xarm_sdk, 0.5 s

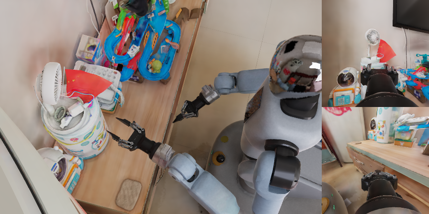R 382 -96 223, 62 62 -47, 71 -71 0, 0. L 567 130 597, 96 -28 5, -28 -96 -1, 59. Camera 253 623 1959, 11 -41 -91, -97 -26 0
right.set_servo_cartesian([381.7, -96.2, 222.9, -179.5, -62.0, 44.5])
right.set_gripper_position(0)
left.set_servo_cartesian([566.7, 130.4, 596.8, -8.9, -87.2, 172.4])
left.set_gripper_position(487)

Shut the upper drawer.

right.set_servo_cartesian([397.3, -98.1, 223.5, -180.3, -62.1, 45.0])
left.set_servo_cartesian([672.4, 157.1, 680.8, -1.7, -83.7, 171.9])
left.set_gripper_position(489)
